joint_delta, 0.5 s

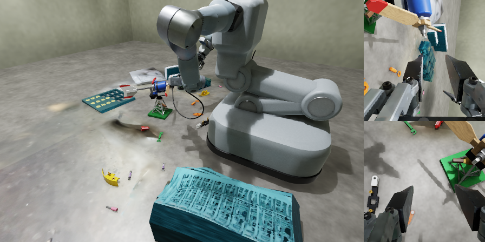R joints 10 15 -76 135 43 -34 -11, 296 -84 335, 24 53 -82, 97 -21 15, 49. L joints 45 -2 58 -130 -131 -22 26, 289 124 350, 66 -66 -36, 19 -31 93, 26. Camera -277 1069 770, 41 -73 -54, -87 -49 1

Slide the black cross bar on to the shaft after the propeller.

R383403414582438610677501 L500500500500500500500501
